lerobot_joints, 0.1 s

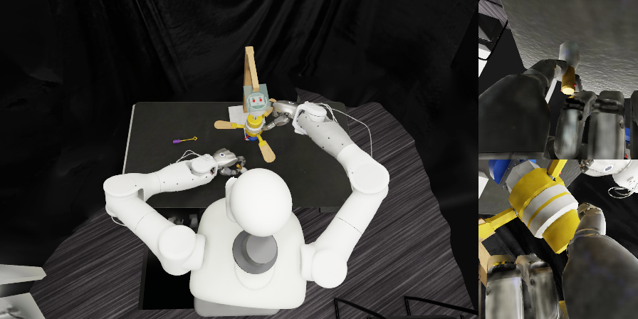R joints 107 -31 -35 70 -45 10 14, 559 -19 287, -20 67 -72, -96 -26 2, 91, tips -55 -50 201, -53 -156 200, -17 -80 100, 3 -81 93, 21 -87 83. L joints 64 -56 -9 108 -100 -10 -7, 384 61 123, -4 -49 -87, 91 -38 18, 13, tips -31 92 194, -31 114 196, -13 80 100, 8 81 93, 26 87 83. Camera 1 43 1275, 35 2 -94, 9 -100 1
{"right_j1.pos": 107.1, "right_j2.pos": -30.6, "right_j3.pos": -35.3, "right_j4.pos": 70.4, "right_j5.pos": -45.0, "right_j6.pos": 9.8, "right_j7.pos": 14.2, "right_grip.pos": 96, "right_thumb_x.pos": -55.1, "right_thumb_y.pos": -50.2, "right_thumb_z.pos": 201.3, "right_index_x.pos": -53.2, "right_index_y.pos": -155.9, "right_index_z.pos": 200.0, "right_middle_x.pos": -17.1, "right_middle_y.pos": -79.9, "right_middle_z.pos": 99.7, "right_ring_x.pos": 3.0, "right_ring_y.pos": -81.3, "right_ring_z.pos": 93.4, "right_little_x.pos": 21.4, "right_little_y.pos": -86.8, "right_little_z.pos": 82.8, "left_j1.pos": 64.4, "left_j2.pos": -56.0, "left_j3.pos": -8.7, "left_j4.pos": 107.7, "left_j5.pos": -99.8, "left_j6.pos": -9.9, "left_j7.pos": -7.2, "left_grip.pos": 13, "left_thumb_x.pos": -30.9, "left_thumb_y.pos": 92.1, "left_thumb_z.pos": 193.6, "left_index_x.pos": -31.4, "left_index_y.pos": 113.9, "left_index_z.pos": 195.6, "left_middle_x.pos": -12.5, "left_middle_y.pos": 79.8, "left_middle_z.pos": 100.3, "left_ring_x.pos": 7.6, "left_ring_y.pos": 81.1, "left_ring_z.pos": 93.5, "left_little_x.pos": 25.6, "left_little_y.pos": 87.0, "left_little_z.pos": 82.5}

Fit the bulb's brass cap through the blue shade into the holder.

{"right_j1.pos": 107.1, "right_j2.pos": -30.6, "right_j3.pos": -35.3, "right_j4.pos": 70.4, "right_j5.pos": -45.0, "right_j6.pos": 9.8, "right_j7.pos": 14.2, "right_grip.pos": 100, "right_thumb_x.pos": -55.1, "right_thumb_y.pos": -50.3, "right_thumb_z.pos": 201.3, "right_index_x.pos": -53.2, "right_index_y.pos": -155.8, "right_index_z.pos": 200.1, "right_middle_x.pos": -17.1, "right_middle_y.pos": -79.9, "right_middle_z.pos": 99.7, "right_ring_x.pos": 3.0, "right_ring_y.pos": -81.3, "right_ring_z.pos": 93.4, "right_little_x.pos": 21.4, "right_little_y.pos": -86.8, "right_little_z.pos": 82.8, "left_j1.pos": 58.7, "left_j2.pos": -54.7, "left_j3.pos": -2.8, "left_j4.pos": 108.2, "left_j5.pos": -93.5, "left_j6.pos": -9.4, "left_j7.pos": -12.7, "left_grip.pos": 0, "left_thumb_x.pos": -31.0, "left_thumb_y.pos": 92.0, "left_thumb_z.pos": 193.6, "left_index_x.pos": -31.4, "left_index_y.pos": 113.8, "left_index_z.pos": 195.5, "left_middle_x.pos": -12.5, "left_middle_y.pos": 79.8, "left_middle_z.pos": 100.3, "left_ring_x.pos": 7.5, "left_ring_y.pos": 81.2, "left_ring_z.pos": 93.4, "left_little_x.pos": 25.6, "left_little_y.pos": 87.1, "left_little_z.pos": 82.5}
